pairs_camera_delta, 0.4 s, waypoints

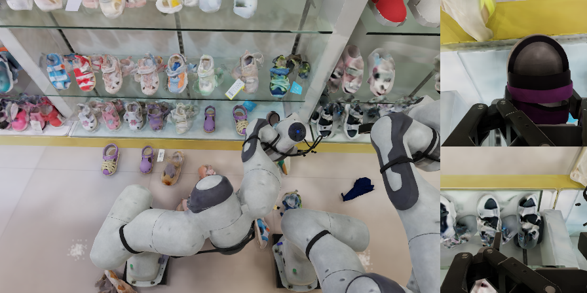R 543 -52 861, 1 7 100, -100 -3 1, 88. L 255 -79 1182, -4 -8 100, -100 -8 -4, 62. Camera 1108, 0 -54 -84

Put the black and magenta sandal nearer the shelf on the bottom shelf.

L: position x=+20 y=-26 z=-12 rotation rx=+2.0 ry=+3.7 rz=-2.5 grip=-39
